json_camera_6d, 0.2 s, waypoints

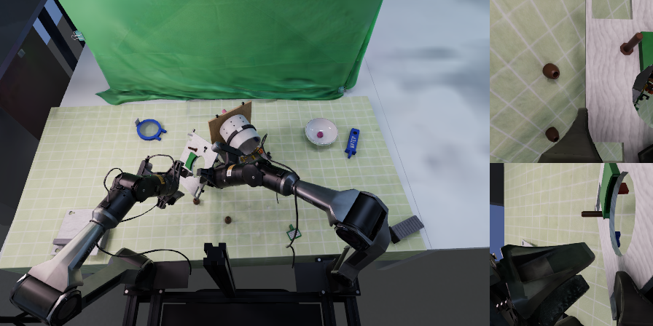R -120 51 846, -69 14 71, 72 25 65, 6. L -184 62 849, 35 4 94, 42 -90 -12, 60. Camera 934, 0 -49 -87
{"right": {"position": [-0.120, 0.051, 0.846], "rotation": [0.088, -0.957, 0.277, 0.715, 0.254, 0.651], "gripper": 0.006}, "left": {"position": [-0.184, 0.062, 0.849], "rotation": [-0.839, -0.433, 0.330, 0.417, -0.901, -0.121], "gripper": 0.060}}

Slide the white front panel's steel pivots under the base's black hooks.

{"right": {"position": [-0.120, 0.051, 0.846], "rotation": [0.088, -0.957, 0.277, 0.715, 0.254, 0.651], "gripper": 0.000}, "left": {"position": [-0.188, 0.059, 0.837], "rotation": [-0.823, -0.470, 0.319, 0.449, -0.882, -0.141], "gripper": 0.060}}
